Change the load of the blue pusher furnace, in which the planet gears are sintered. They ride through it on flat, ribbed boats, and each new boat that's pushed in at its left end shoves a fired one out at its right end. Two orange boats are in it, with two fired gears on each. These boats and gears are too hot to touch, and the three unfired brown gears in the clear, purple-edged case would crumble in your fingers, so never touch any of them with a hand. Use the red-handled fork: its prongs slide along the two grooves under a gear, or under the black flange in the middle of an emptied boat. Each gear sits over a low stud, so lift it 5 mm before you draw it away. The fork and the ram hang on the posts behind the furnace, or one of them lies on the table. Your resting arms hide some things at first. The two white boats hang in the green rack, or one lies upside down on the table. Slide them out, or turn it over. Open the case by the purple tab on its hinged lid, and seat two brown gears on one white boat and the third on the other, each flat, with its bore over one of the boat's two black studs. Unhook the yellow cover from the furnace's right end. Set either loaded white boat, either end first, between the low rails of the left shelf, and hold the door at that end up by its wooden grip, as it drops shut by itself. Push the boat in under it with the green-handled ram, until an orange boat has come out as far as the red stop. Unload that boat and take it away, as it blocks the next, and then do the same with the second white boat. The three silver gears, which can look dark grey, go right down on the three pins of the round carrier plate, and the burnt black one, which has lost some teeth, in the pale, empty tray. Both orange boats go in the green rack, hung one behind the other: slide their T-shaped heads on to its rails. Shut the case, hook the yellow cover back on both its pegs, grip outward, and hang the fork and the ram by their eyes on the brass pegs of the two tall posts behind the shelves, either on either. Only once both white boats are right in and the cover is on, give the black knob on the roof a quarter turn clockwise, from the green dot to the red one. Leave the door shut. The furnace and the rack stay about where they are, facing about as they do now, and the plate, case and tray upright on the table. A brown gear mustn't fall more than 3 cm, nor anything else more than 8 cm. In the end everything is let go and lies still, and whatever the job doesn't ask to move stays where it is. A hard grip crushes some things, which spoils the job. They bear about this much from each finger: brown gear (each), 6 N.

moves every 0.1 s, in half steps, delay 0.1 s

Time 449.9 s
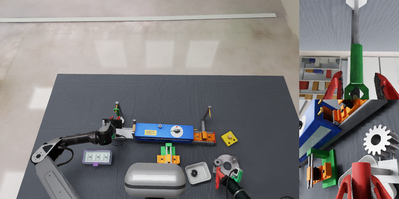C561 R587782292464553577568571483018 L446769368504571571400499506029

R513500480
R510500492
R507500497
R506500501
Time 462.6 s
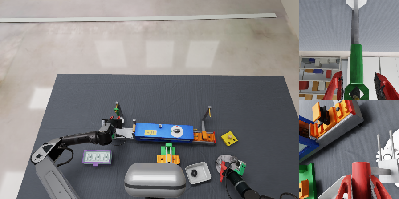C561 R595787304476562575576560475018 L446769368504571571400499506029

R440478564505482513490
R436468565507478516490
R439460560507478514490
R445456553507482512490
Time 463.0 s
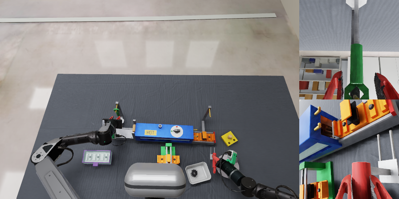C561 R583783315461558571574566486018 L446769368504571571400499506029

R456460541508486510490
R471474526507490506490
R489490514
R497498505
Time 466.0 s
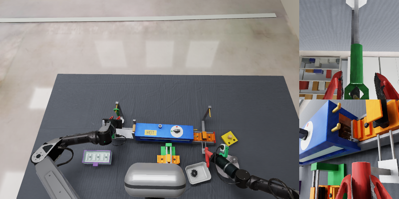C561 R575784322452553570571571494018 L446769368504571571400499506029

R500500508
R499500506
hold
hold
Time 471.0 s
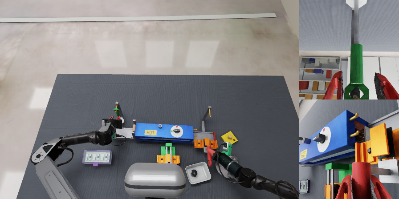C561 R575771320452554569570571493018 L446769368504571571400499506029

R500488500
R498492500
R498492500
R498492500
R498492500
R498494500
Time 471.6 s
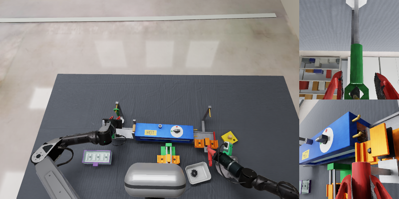C561 R575770320452554569570571493018 L446769368504571571400499506029

hold
hold
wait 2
R498500489
R497502477
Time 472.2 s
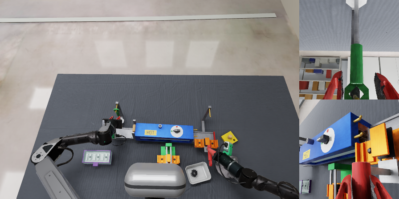C561 R575769320452553570571571495018 L446769368504571571400499506029

R497504469
R497504469
R498504473
R498504473
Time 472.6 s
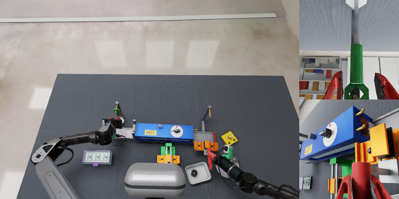C561 R574768315452553570570571495018 L446769368504571571400499506029

R498504473
R496504472
R496504474
R496504474
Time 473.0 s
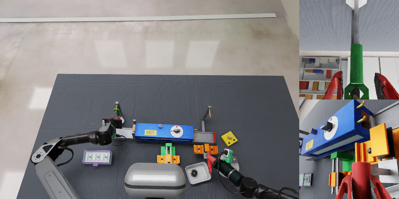C561 R573768310452553570570571495018 L446769368504571571400499506029

R498504475
R498504473
R498504475
R495504476
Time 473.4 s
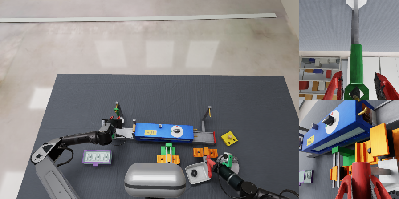C561 R572768306452553570570571495018 L446769368504571571400499506029

R495504476
R493504476498500500490
R494506474
R492506472
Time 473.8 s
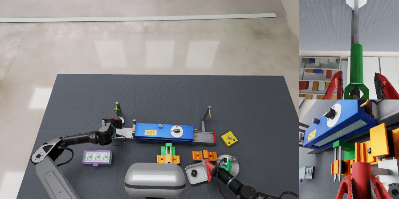C561 R570768301451553570570571496018 L446769368504571571400499506029

R492506472
R488504471498500501490
R486504472
R487506475
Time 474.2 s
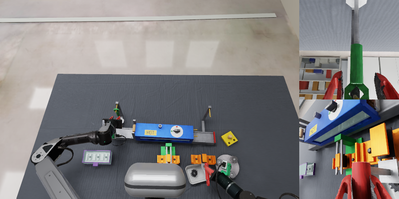C561 R568768296451552569570571496018 L446769368504571571400499506029

R487506475
R484506472
R485506476
R483506478498498501490
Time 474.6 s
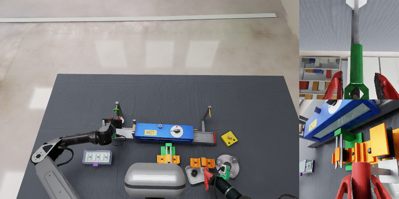C561 R566769292451553569571570496018 L446769368504571571400499506029

R481506477
R482504479
R480504479
R480506479
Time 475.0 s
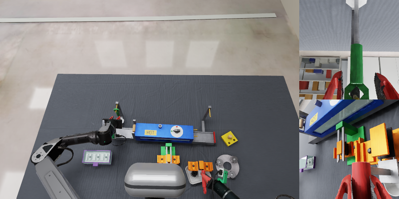C561 R563770288451553569571570496018 L446769368504571571400499506029

R482506481
R478504481
R475504482
R479504485
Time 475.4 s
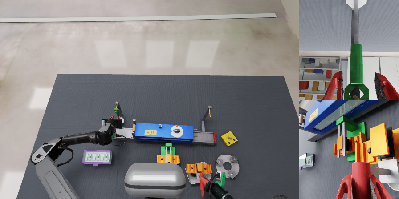C561 R560771284451554569572570496018 L446769368504571571400499506029

R477504484
R475506484
R476504486
R473502485499498504490
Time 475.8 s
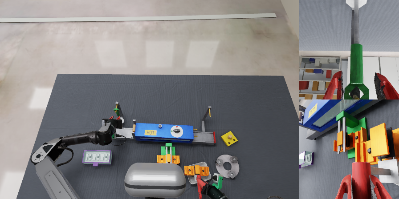C561 R557773282452554569572570496018 L446769368504571571400499506029

R472504487
R476504488
R472504487499500506490
R472506489
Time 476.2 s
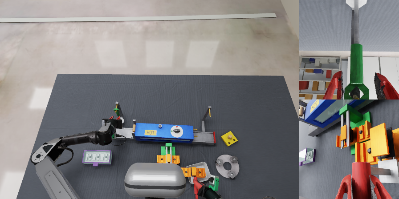C561 R553774280451554568572570497018 L446769368504571571400499506029

R474506490
R472504489497500505490
R471506491
R471504491
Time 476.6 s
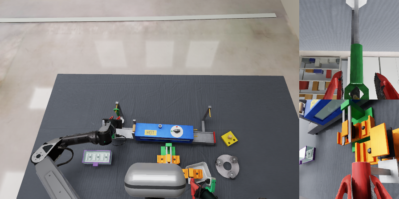C561 R548776279451554569572569497018 L446769368504571571400499506029

R471504493
R475506494
R475506494
R479508495
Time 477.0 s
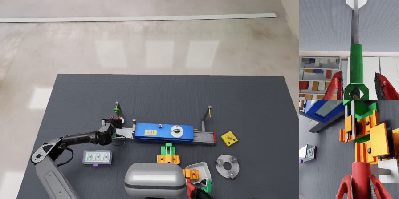C561 R544777278451554568571570497018 L446769368504571571400499506029

R481508495500498502490
R481506495
R482506496
R482504496
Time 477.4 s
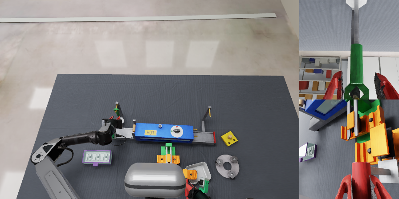C561 R541778278450553568572570498018 L446769368504571571400499506029

R484504496
R484504496
R489504495
R488502497
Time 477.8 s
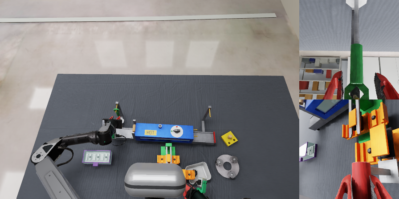C561 R539779278450553568571570498018 L446769368504571571400499506029

R490502498
R488502497
R490502500
R490502500
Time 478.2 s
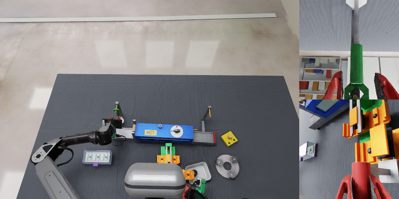C561 R538780278450554568571570497018 L446769368504571571400499506029

R490502500
R488502499
R488502499
R490500500
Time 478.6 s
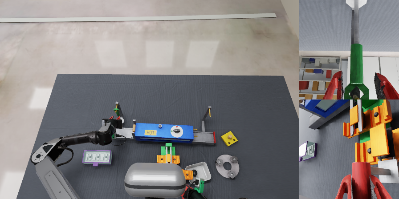C561 R537780278450554568572570497018 L446769368504571571400499506029

R490500500
R490502500
R488502499
R492500498
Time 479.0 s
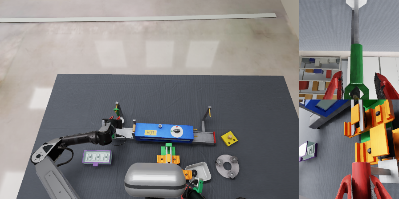C561 R535781279450554568572570497018 L446769368504571571400499506029

R494498499
R496498499
R496498499
R497498497
R497498497
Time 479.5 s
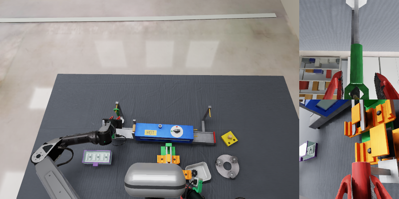C561 R535781279450554568571570497018 L446769368504571571400499506029

hold
hold
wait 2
R487500501
R475502500
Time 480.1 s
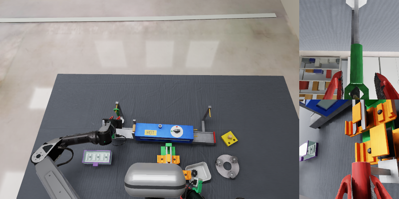C561 R535781279450554568571570497018 L446769368504571571400499506029

R474500498
R473500500
R475504500
R475502500
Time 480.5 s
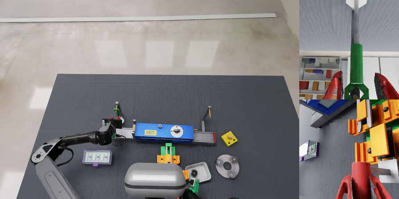C561 R530781279450554568572570497018 L446769368504571571400499506029

R477502503501500502490
R480508506
R485508505
R485506503
